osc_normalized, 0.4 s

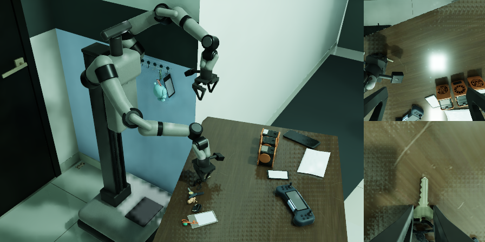R 525 -56 12, 1 1 -100, 93 -36 0, 22. L 403 139 335, 2 -2 -100, 1 100 -2, 89. Camera 1193 -1201 1244, -47 68 -56, 82 57 0

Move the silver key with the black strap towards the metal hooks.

[-0.004, 0.025, 0.136, 0.000, 0.000, 0.000, 0.79, 0.000, 0.000, 0.000, 0.000, 0.000, 0.000, -0.99]
